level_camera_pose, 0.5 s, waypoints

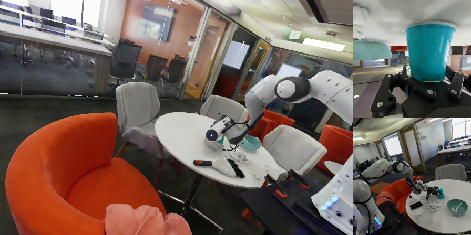R 495 480 1200, 49 23 84, -87 0 50, 88. Camera 558, 11 37 92, 96 -30 0
R624620550549523584413500550088

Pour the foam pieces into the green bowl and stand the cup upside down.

R619603541547533582413500550088
